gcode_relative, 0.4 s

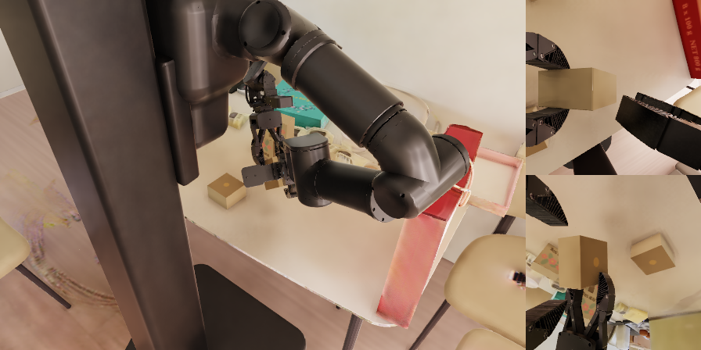R 205 -102 186, 52 53 -67, 37 56 74, 99. L 249 -27 146, -31 -39 -87, -90 40 15, 51. Camera -519 -587 905, 61 47 -65, 61 -79 0

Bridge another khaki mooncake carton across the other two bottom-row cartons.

T1 G91 G1 X-15.8 Y-16.3 Z15.4 A4.3 B7.1 C-1.3 S98.9
T2 G91 G1 X1.2 Y-22.0 Z19.9 A-4.2 B-5.4 C-14.7 S48.1
